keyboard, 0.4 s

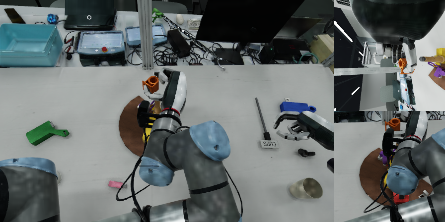R 461 618 300, -97 19 11, 15 24 96, 37, tips -29 110 191, -30 161 192, -52 159 185, -19 106 114, -62 116 85. L -19 524 423, -53 72 45, -64 1 -77, 52, tips -66 -96 180, -64 -167 184, -84 -159 173, -37 -102 119, -79 -117 77. Camera 844, 4 86 50, 100 -5 0

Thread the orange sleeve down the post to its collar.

R> z3 L> d4 f1 s5 x49
